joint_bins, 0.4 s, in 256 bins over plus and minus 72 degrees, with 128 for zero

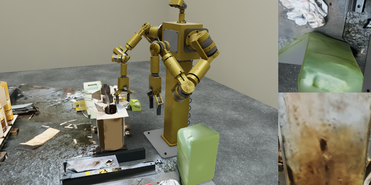R joints -47 78 42 -79 35 100 -45, 375 -156 372, 5 2 -100, 97 23 6, 90. L joints 37 53 -62 -111 -70 135 -66, 359 476 558, -2 1 -100, 1 -100 -1, 91. Camera 896 1678 1161, -32 -88 -34, -94 34 0

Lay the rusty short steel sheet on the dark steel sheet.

128 128 128 129 128 127 127 255 128 128 128 128 128 128 128 255
